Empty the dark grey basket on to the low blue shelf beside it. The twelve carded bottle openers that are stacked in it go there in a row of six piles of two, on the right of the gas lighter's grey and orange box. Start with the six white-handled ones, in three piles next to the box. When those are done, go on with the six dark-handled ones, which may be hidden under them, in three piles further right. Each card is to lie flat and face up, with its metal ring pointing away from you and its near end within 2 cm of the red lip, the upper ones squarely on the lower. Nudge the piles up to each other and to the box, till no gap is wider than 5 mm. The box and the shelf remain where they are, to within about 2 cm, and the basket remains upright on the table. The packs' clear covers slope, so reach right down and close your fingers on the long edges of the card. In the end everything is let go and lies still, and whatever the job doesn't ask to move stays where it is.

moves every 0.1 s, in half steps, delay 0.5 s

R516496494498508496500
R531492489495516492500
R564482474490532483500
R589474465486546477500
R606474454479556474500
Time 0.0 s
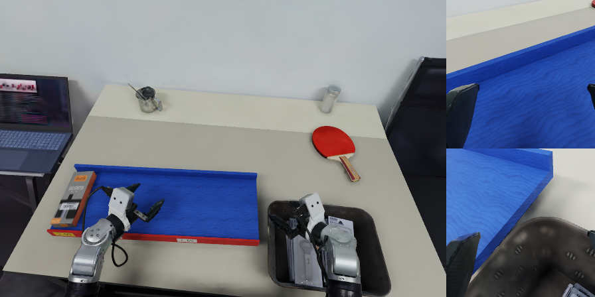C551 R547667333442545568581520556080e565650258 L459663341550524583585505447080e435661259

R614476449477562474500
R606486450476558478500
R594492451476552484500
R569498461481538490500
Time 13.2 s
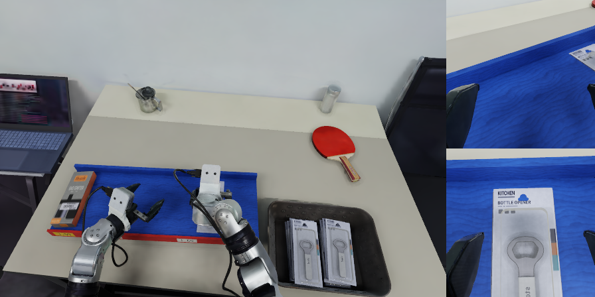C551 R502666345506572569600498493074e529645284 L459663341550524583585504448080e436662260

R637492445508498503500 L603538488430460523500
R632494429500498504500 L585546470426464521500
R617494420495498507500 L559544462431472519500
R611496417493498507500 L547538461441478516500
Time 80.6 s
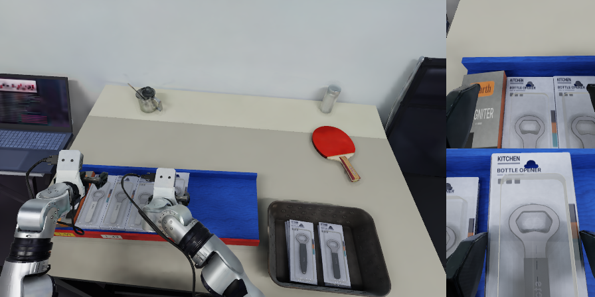C551 R474666342504572569600499495068e509635284 L419653349497559581600508498079e422633271

R498550502500502500500
R500558502
R504554504
R506534503
R506516503
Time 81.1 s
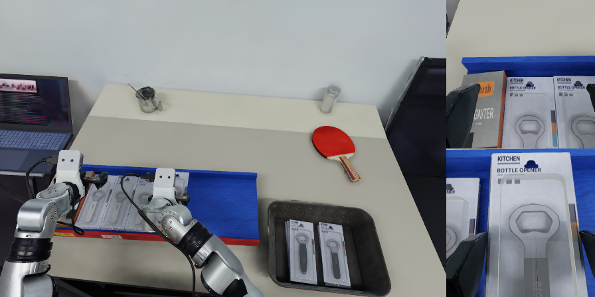C551 R473666342504572570600499496068e509635283 L419653349497559581600508498079e422633271

R502504502500502500514
R500504500500502500506
hold
hold
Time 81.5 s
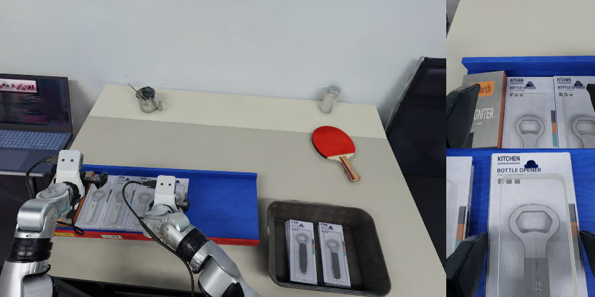C551 R473675342504572570600499495068e508637282 L419653349497559581600508498079e422633271

hold
hold
hold
R502480500
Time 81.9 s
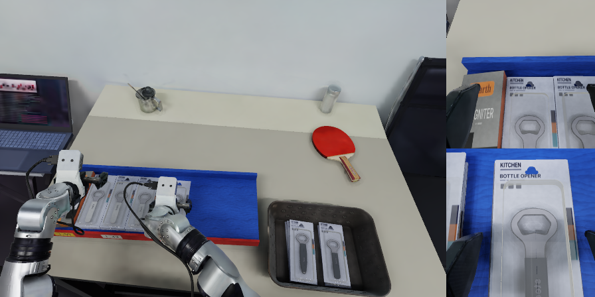C551 R473676342505571570600499494074e507637282 L419653349497559581600508498079e422633271

R500460500
R500440498
R504432498
R526446499502498502500
R542460500504498502500
R572478501510498501500
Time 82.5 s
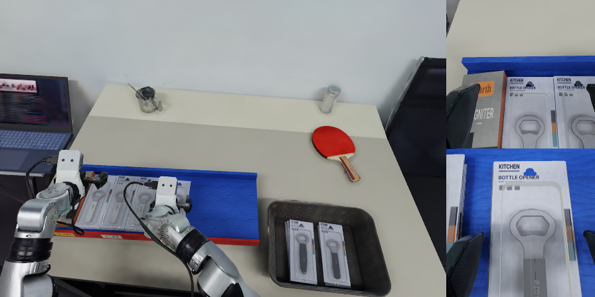C551 R474674342505571570600499494074e508637282 L419653349497559581600508498079e422633271

R591484501512498501500
R617486503516498500504
R631482503518496500500
R638484491516496502505
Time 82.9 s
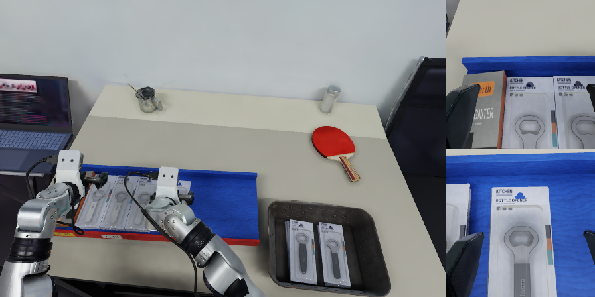C551 R477665343506570571600498493074e512637284 L419653349497559581600508498079e422633271

R639484481512496503500
R633488463507496505500
R632490451503498506500e594516437
R626492436497498506500e587508427
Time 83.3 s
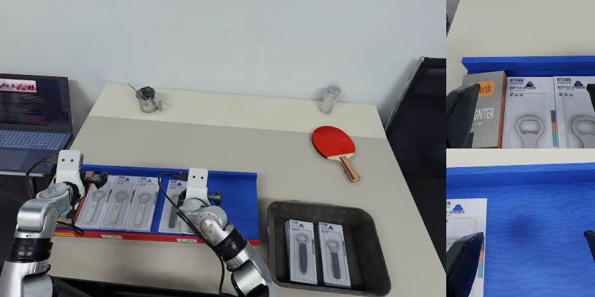C551 R498665344509566575599497490076e527646283 L419653349497559581600508498079e422633271

R625492426493498507500
R619492422491500507500
R609494423491500507500
R589494439493500507500
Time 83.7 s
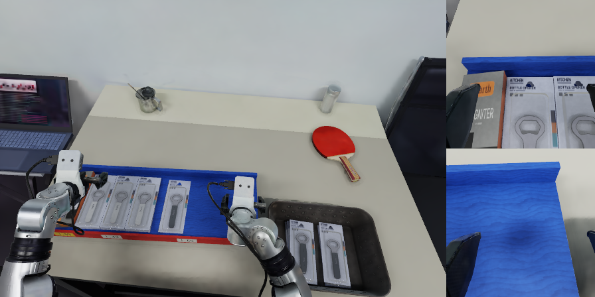C551 R525665340511563577599496489079e548651275 L419653349497559581600508498079e422633271

R576496451494500505500
R557516464
R549538471498502502500e507504449
R535542487e502506460
